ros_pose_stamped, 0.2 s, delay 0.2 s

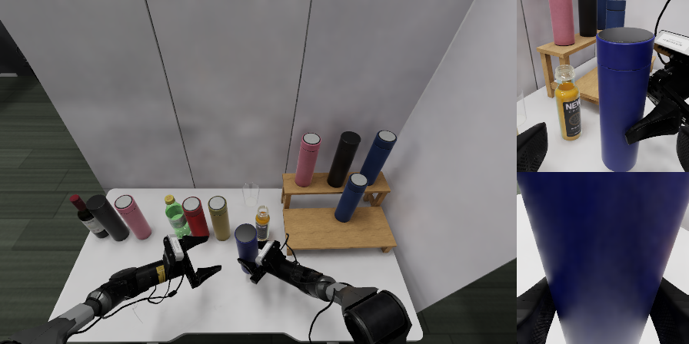R 318 -31 162, 50 81 -30, 85 -53 -1, 63. L 280 73 236, 47 -84 -26, -87 -49 4, 94. Camera -48 -63 962, 66 0 -75, 1 -100 1
right_pose: {position: {x: 0.3183, y: -0.0310, z: 0.1617}, orientation: {x: -0.705, y: -0.389, z: -0.516, w: 0.293}}
right_gripper: {position: 0.0632}
left_pose: {position: {x: 0.2803, y: 0.0726, z: 0.2357}, orientation: {x: 0.691, y: -0.390, z: 0.519, w: 0.318}}
left_gripper: {position: 0.0942}

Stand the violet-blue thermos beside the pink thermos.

right_pose: {position: {x: 0.3060, y: -0.0019, z: 0.1817}, orientation: {x: -0.660, y: -0.418, z: -0.526, w: 0.335}}
right_gripper: {position: 0.0519}
left_pose: {position: {x: 0.2798, y: 0.0481, z: 0.2425}, orientation: {x: 0.665, y: -0.416, z: 0.520, w: 0.338}}
left_gripper: {position: 0.0952}
